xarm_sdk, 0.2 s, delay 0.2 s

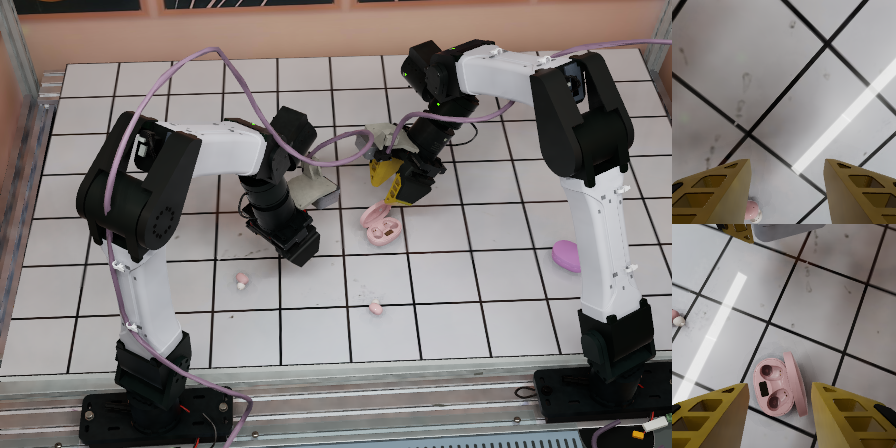R 324 -29 100, -22 59 -78, 93 37 2, 39. L 254 119 59, 13 -19 -97, -76 -65 3, 40. Camera -672 116 1124, 67 -5 -74, -7 -100 0
right.set_servo_cartesian([323.9, -29.3, 99.6, 178.7, -39.1, 112.8])
right.set_gripper_position(359)
left.set_servo_cartesian([253.6, 119.3, 59.2, 178.2, -13.2, -48.9])
left.set_gripper_position(361)

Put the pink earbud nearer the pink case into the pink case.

right.set_servo_cartesian([267.7, -13.4, 86.3, 172.3, -18.5, 123.0])
right.set_gripper_position(347)
left.set_servo_cartesian([249.8, 175.0, 53.1, 180.8, 9.9, -48.0])
left.set_gripper_position(352)
